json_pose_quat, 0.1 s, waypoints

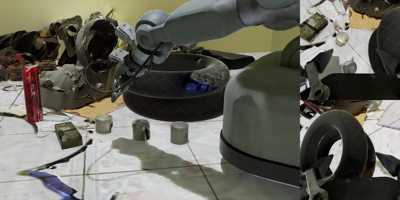R 392 -345 201, 37 53 -77, 31 -85 -44, 101. L 360 176 145, 60 -36 -71, -10 -92 37, 101. Camera -277 1074 475, 49 -82 -31, -86 -51 0
{"right": {"position": [0.392, -0.345, 0.201], "rotation": [0.258, -0.934, -0.104, -0.225], "gripper": 0.101}, "left": {"position": [0.360, 0.176, 0.145], "rotation": [0.198, 0.926, 0.013, 0.322], "gripper": 0.101}}

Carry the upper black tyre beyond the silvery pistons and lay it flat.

{"right": {"position": [0.403, -0.355, 0.192], "rotation": [0.303, -0.935, -0.101, -0.155]}, "left": {"position": [0.332, 0.108, 0.181], "rotation": [0.228, 0.932, 0.100, 0.264]}}
